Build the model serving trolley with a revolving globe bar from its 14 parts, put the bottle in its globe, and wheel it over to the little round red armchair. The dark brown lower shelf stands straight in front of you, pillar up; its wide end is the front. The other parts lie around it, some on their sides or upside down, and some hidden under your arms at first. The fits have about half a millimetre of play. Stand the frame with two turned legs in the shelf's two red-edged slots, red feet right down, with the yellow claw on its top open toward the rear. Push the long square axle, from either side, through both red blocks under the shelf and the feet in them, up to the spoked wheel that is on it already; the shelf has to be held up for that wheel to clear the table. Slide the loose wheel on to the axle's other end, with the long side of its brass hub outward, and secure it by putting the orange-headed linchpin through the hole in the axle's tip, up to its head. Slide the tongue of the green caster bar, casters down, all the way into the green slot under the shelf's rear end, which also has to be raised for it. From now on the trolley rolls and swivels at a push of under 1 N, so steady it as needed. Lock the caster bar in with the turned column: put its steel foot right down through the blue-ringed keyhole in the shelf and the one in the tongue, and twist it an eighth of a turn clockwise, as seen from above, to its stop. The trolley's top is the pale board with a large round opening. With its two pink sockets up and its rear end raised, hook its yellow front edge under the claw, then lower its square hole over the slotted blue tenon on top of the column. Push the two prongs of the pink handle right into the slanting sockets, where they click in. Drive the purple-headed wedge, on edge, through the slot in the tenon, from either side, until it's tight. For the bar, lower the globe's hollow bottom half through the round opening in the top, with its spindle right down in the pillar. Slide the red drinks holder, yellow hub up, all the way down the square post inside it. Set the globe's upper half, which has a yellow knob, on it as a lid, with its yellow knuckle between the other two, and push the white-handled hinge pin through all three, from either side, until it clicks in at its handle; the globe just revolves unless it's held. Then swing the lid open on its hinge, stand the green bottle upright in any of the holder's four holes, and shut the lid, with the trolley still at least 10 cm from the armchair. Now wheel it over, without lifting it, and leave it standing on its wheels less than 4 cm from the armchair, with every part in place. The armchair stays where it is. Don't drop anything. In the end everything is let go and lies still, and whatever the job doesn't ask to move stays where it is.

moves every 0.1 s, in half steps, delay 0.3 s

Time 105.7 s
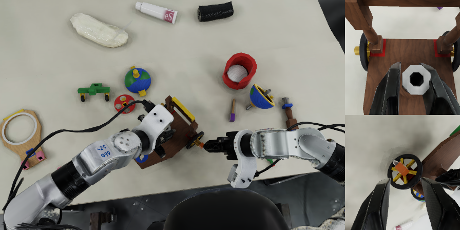C568 R523654293442580517418444489033e588614263 L501655306557564552567500426020e442617254

R504494517482532530500 L529500542509486495490
R506494517481534528500 L529500542509486493490
R508492517481534528500 L529500542509484493490
R508492517481534528500 L528502539509486495490
